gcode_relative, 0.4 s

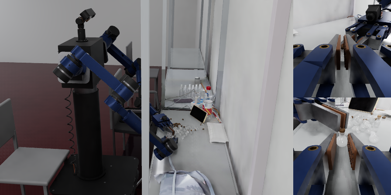R 494 -136 14, 18 96 -21, 98 -19 0, 16. L 490 -112 39, 53 -84 -13, -84 -54 -1, 4. Camera 513 -1776 858, -10 93 -34, 99 10 0

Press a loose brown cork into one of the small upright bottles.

T1 G91 G1 X0.0 Y0.0 Z0.0 A0.0 B0.0 C0.0 S29.7
T2 G91 G1 X1.6 Y3.6 Z20.8 A1.3 B9.3 C-4.0 S22.2
